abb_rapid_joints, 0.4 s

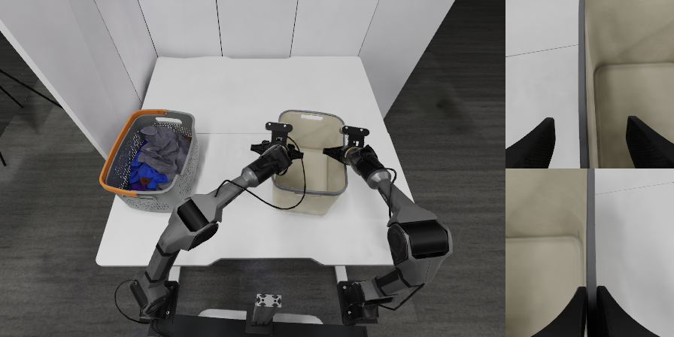R joints 7 93 -67 -27 31 37, 443 -301 200, 64 -12 -76, -20 -98 -2, 6. L joints -49 127 -122 33 59 -51, 441 -65 232, 69 -11 -71, -18 -98 -2, 54. Camera -107 22 953, 54 0 -84, 0 -100 0
T_ROB_R: MoveAbsJ [6.6,93.3,-67.4,-26.9,30.8,37.4], vmax, fine, tool0;
T_ROB_R: g_MoveTo 5.9;
T_ROB_L: MoveAbsJ [-49.4,126.7,-121.8,33.0,59.0,-50.8], vmax, fine, tool0;
T_ROB_L: g_MoveTo 54.0;

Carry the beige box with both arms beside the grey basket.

T_ROB_R: MoveAbsJ [6.6,93.3,-67.4,-26.9,30.9,37.4], vmax, fine, tool0;
T_ROB_R: g_MoveTo 0.0;
T_ROB_L: MoveAbsJ [-48.2,128.3,-120.5,33.7,56.1,-53.5], vmax, fine, tool0;
T_ROB_L: g_MoveTo 46.9;
